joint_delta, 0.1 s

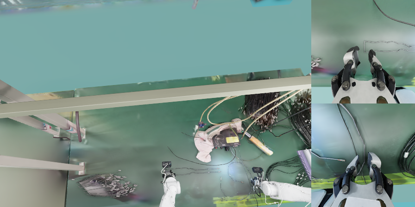R joints -142 32 87 -120 50 27 -11, 257 -374 27, 25 -5 -97, -21 -98 -1, 24. L joints 69 -37 -64 -108 36 24 -66, 435 321 128, 42 -4 -91, -8 -100 0, 26. Camera 427 423 1628, 37 -6 -93, -17 -99 0

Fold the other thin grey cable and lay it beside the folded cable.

R486497509508499497495501 L500501501500499500500501
